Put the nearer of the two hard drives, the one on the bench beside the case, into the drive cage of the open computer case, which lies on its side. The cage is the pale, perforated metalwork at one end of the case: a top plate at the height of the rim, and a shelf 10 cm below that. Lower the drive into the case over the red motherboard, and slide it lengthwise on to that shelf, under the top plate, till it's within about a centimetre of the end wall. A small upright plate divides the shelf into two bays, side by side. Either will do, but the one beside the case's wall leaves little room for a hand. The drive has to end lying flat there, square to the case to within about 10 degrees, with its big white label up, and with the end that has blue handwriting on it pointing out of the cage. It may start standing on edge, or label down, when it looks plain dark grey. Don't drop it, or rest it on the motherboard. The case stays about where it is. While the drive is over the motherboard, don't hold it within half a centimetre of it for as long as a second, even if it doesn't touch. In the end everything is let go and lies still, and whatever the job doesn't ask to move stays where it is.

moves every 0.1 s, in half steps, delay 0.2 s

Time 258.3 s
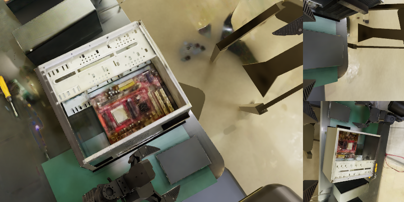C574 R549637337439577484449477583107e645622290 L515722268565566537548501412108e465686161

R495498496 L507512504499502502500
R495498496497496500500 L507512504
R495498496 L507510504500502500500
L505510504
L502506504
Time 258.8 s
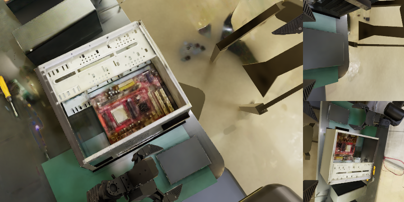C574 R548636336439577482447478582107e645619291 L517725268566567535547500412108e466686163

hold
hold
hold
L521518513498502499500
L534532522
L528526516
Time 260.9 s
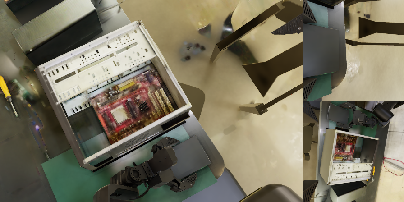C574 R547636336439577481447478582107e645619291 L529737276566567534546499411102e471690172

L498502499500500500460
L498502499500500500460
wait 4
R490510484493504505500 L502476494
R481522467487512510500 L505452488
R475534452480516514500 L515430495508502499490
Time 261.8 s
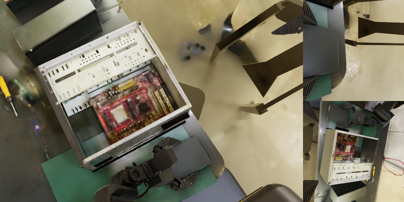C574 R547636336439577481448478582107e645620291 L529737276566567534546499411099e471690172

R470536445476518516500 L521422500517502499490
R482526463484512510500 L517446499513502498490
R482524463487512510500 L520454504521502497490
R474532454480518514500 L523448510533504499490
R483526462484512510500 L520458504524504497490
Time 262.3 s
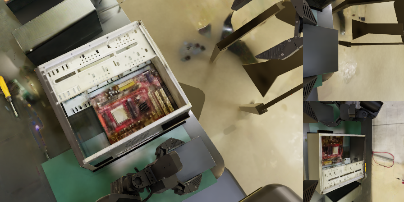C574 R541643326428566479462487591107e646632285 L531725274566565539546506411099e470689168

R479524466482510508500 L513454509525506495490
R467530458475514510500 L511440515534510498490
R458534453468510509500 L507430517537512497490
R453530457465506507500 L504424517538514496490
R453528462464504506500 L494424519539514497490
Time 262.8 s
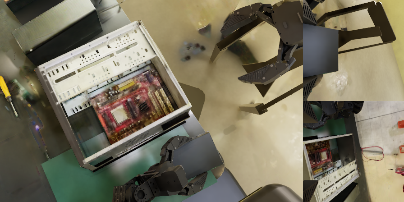C574 R533650316419554477475503597107e645644279 L535714276570552550541528413099e468687163

R453526465464504506500 L489428519540512500490
R456518468463504503500 L483430520538510501490
R460510470463502500500 L482430521538510501490
R464500477464500496500 L476430522540510503490
R469494478464498493500 L473430522541508501490
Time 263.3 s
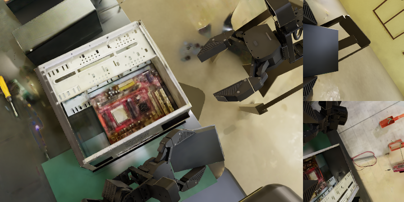C574 R521656306416541465478534591107e640649283 L533697280576533555531556423099e461686165

R469492481466498494500e463498542 L469432524540506503490
R469494481466498494500e465500538 L468434522540506503490
R472490481464496493500 L465432520541506504490
R475492483465496488500 L463434518541506504490
R479488487469494484500 L460434519541504504490
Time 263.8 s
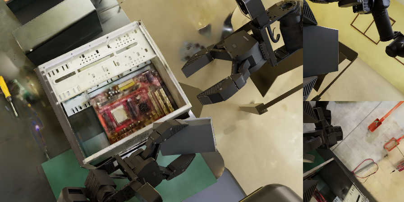C574 R513655300418531452480564574107e632648293 L525682284580515559525580446099e455684171

R484484488473492479500 L460434519539502504490
R485482493474492478500e463448552 L457434516540500506490
R485482493474492478500e461450548 L456432515540500506490
R488486492474492475500 L455432512540500506490
R488484492474490478500 L458434512540500506490
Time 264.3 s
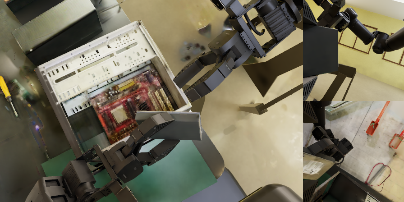C574 R508651296426528439489585551107e623640304 L515667288581499559519595476099e449683178

R490490496485494487500 L474454509526500501490
R491492498488496490500 L476458506520498501490
R494490492485494487500e479468519 L477458502523500501490
R492494493486494488500e479468519 L476454503523500501490
R495494496489496491500 L480464504517498502490
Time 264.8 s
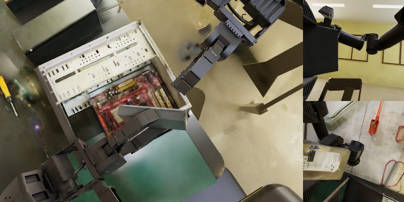C574 R506648294434526429501594534107e614634312 L507657290581488557514599501099e446681184

R495494496491498492500 L485468503516498500490
R497498495492498493500 L489472501514500499490
R498498496495496496500 L490474502511500499490
R498498496495496496500 L493476502510500501490
R497496497495498496500e492478506 L494476500510500501490
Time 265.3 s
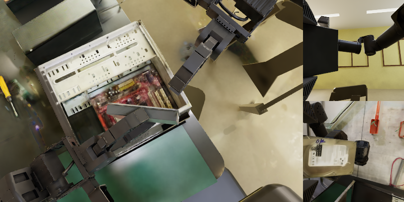C574 R505646293438524425507596526107e610629315 L502651291581482556512598513099e446681187

R498498496497498495500e495476506 L493474499511500499490
R498498499497498495500 L492476501511500499490
L496480502507500498490
L500484500
L501486498
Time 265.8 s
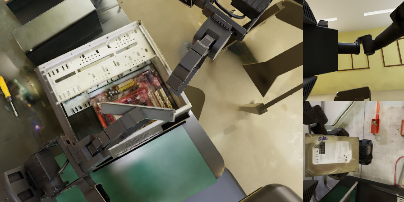C574 R504645293440523423510597522107e608626316 L500649291581480555511597520099e445681188

L501486498
L503486500
L503486500
L501490498
L500494500
hold
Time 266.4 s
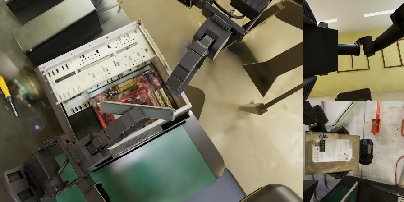C574 R504645292440523423510597522107e608626316 L500647291581479555511597521099e446681189

hold
hold
hold
R490506484498498499500
R482510472498496499500
R487508475
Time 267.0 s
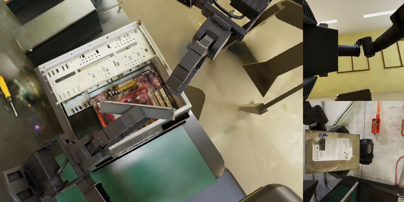C574 R504646292441523423510597522107e608626316 L500647291581478555512597521099e446681189

R487506481
R486508483e497488503
R489508480e497486503
R492506485
R494504489
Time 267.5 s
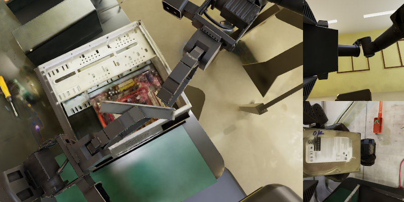C574 R500647286442523422510597521107e606626317 L500647291581478555512597521099e446681189

R494504489
R494504489
R494506489
R492506491e495492503
R495504493498498499460e495490503
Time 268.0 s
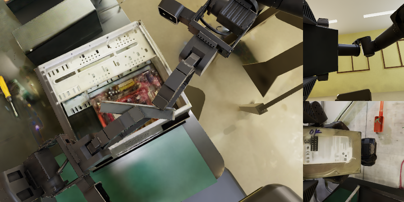C574 R498648283442523422510597522107e606625317 L500647291581478555512597521099e446681189

R501502498500498500460
R500500500500500500460
R500498500500500500460
R500498500500500500460
R500498500500500500460
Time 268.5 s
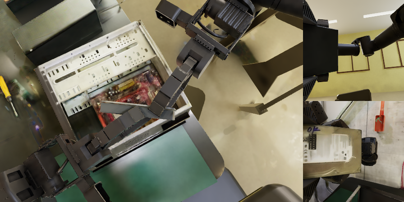C574 R498649282443523421510597521098e606624317 L500647291581478555512597521099e446681189

hold
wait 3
L500502500500500500514
L500502500499500502510
L500502500499500502508
L500502500499500502505
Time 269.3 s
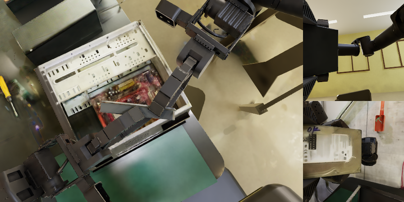C574 R498649282443524421511597521098e606624317 L500646291581478555512597521103e445681189

L500504500
hold
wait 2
L482506487
L463510473
L444516467
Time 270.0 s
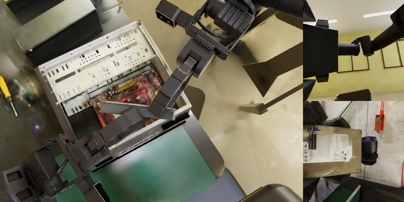C574 R498649282443524421511597522098e606624317 L499647290581479554511597521108e444680188

L439518466
L456514478
R490512505508504497490 L460514494495490493500
R481524510518506492490 L456518502492484488500
R474534512526506485490e492468506 L454524516487476484500
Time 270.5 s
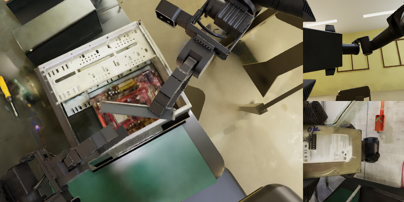C574 R497650283442526423512596524098e605622317 L487650284579478557512597520108e442678181

R471540512530508484490e489466506 L458524530484472481500e528514453
R470540511533508483490 L461524530482472482500e529512454
R470542511532510485490 L461526527480472483500
R471540509532512485490 L458524524480474483500
R474542509532512485490 L456524523480474483500
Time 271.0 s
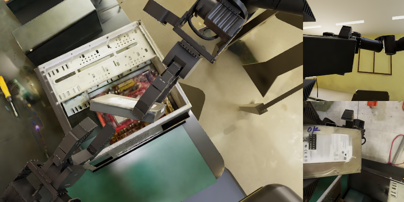C574 R490659287442551437526586545098e604617318 L476656290562477575522597511108e447680172

R475538508529512485490 L453524520480474483500
R477540509530514484490 L453524518479476482500
R478538507528516482490 L452524516477476480500
R479536506528516482490 L451522514479476482500
R482536506526518483490 L450524509479478482500
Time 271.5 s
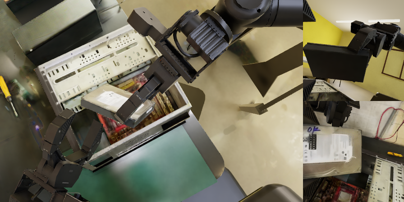C574 R483669291444574463545565561098e600614319 L464663296539486591536593499108e455683163

R485534505526518483490 L447522507477478480500
R489536506528518482490 L445522505479478479500
R489534506527518484490 L446520504480478480500
R495536506527518484490e449520501 L443524499479478479500
R498536509529518485490e445524500 L444520494479478479500
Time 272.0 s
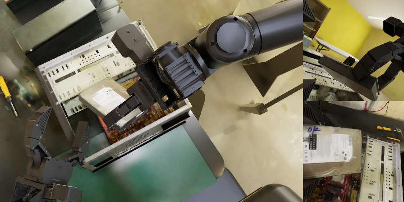C574 R478679295454589495567539563098e589614320 L448670299515503599555583489108e462684159

R499538504528518489490 L443522493479478479500
R502538507528518489490 L447518491481480479500
R506528500518510492490 L468510494490488487500
R506520500515506492490 L474506493494490489500
R506518511519510493490 L468510491490490487500
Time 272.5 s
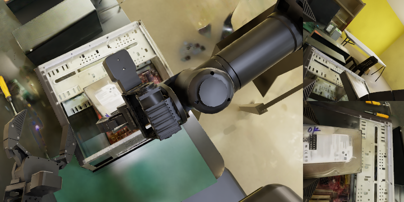C574 R478687297464591522579517558098e576616320 L435676298501519598571569486108e465685159

R505520507515508495490e460482494 L470508492490490487500
R506518502512506495490e463474494 L476506495492490491500
R505506507511504496490 L489500498497496495500
R503504505510502498490 L489500498498496496500
R503506508510504498490 L484504497497494495500
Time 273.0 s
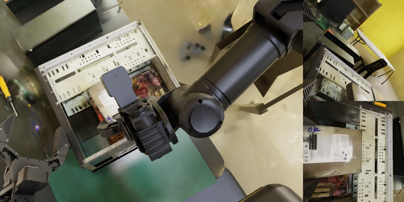C574 R479690299470589534584508554098e569615319 L429678296496526596578561487108e466686160

R503508505508504497490e472470492 L485504495497496495500
R503508505508504497490e468462491 L487502497497496495500
R502502510510504498490 L487504497497494495500
R502504507510504498490 L487502497497496495500
R503504505507502498490e478476492 L490502496
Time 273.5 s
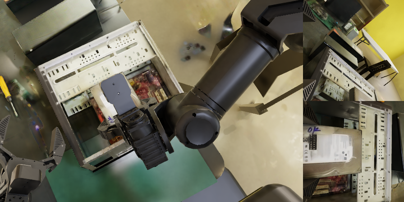C574 R480692299473588540586503552098e563610317 L426680295493530595581557488108e466686161

R502502504e487474494 L494498498
R501496508
R500498506
hold
hold
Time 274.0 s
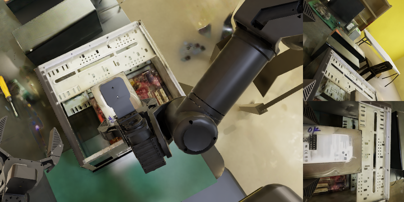C574 R480693300474587543586501551098e560608316 L425680295493531595582556488108e466686162

R493526502501502498490
R487554502500504494490
R492574501497502495490
R495576506
R500548506
R493538520
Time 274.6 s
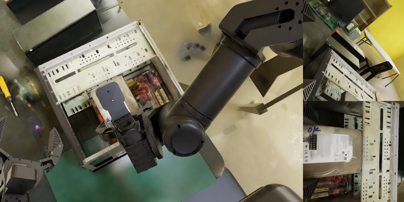C574 R478703301476587543587499550098e556612315 L425680295493531595582556488108e466686162

R477542539
R488532529
R487528531
R476534543
R483528541
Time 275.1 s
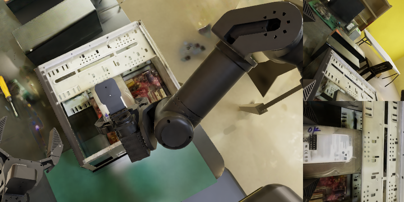C574 R474713307476587542587499550098e555618314 L425680295493531595582556488108e466686162

R482528540503502500490e500534497
R475534542e500542494
R484528534
R484518531
R478514529502500501490
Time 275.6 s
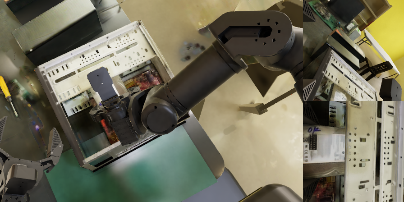C574 R469720319477587544587498549098e554623313 L425680295493531595582556488108e466686162

R482512530
R490510518e504524498
R494508516e507526498
R494508513
R493504515
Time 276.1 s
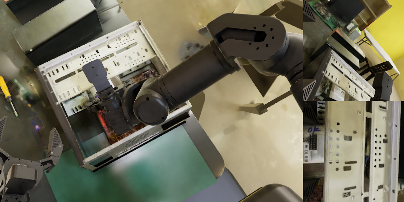C574 R465723324476586545587498550098e552626312 L425680295493531595582556488108e466686162

R491502511
R492504509
R493508508e503518497
R496510505e505522497
R499510502
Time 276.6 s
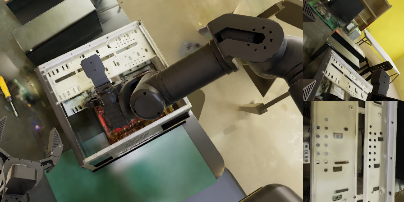C574 R463724328476586545587498550098e552628311 L425680295493531595582556488108e466686162

R502506501
R503506500
R504506498
R504506498
R504506498
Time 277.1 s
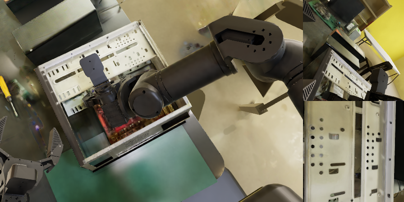C574 R462724328476586545587499549098e553630311 L425680295493531595582556488108e466686162

R504506498
R504506498
R504506498
R504504498
R504504498
R504504498
R504504498
R504504498
R504502498
R504502498
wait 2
R501502498500500500514
R501502498500500500510
R500502500500500500508
R492492503503500503505
R492490503
R493492502
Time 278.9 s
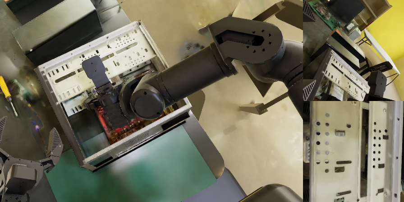C574 R464726328477587544587498549106e553631311 L425680295493531595582556488108e466686162

R495494503
R496496502
R501484493
R506470487
R509454481
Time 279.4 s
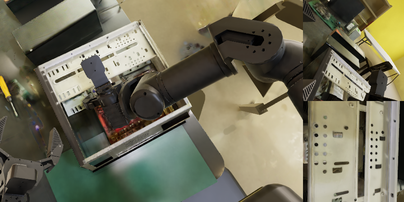C574 R463725328476586545587498549107e553630311 L425680295493531595582556488108e466686162

R512446476
R512434474e527486515
R514426475e528484514
R511420472
R512416471
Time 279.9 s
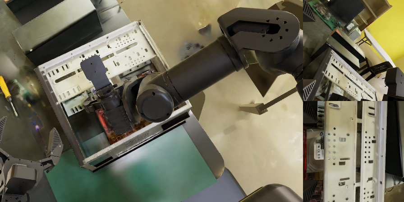C574 R466712322477586546587498549107e557626314 L425680295493531595582556488108e466686162

R508424478
R506436484
R505466491
R501488498
hold
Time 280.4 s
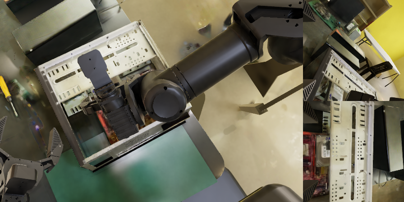C574 R469694317476586545587498549107e561619316 L425680295493531595582556488108e466686162

hold
hold
hold
hold
hold
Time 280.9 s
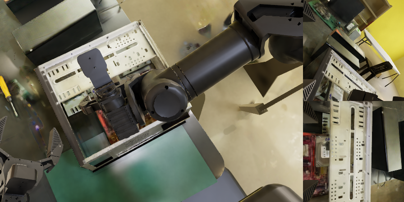C574 R469693316476586545587499549107e561618316 L425680295493531595582556488108e466686162

hold
hold
hold
hold
hold
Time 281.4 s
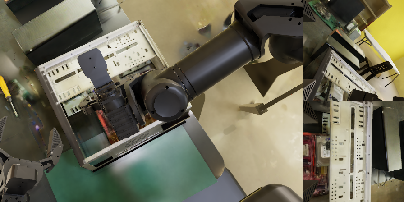C574 R469693316476586545587499549107e561618317 L425680295493531595582556488108e466686162

hold
hold
hold
hold
hold
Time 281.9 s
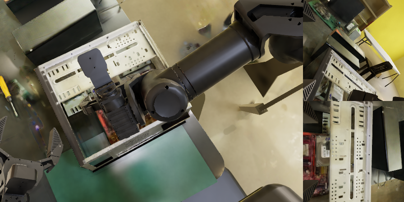C574 R469693316476586545587499549107e561618317 L425680295493531595582556488108e466686162

done
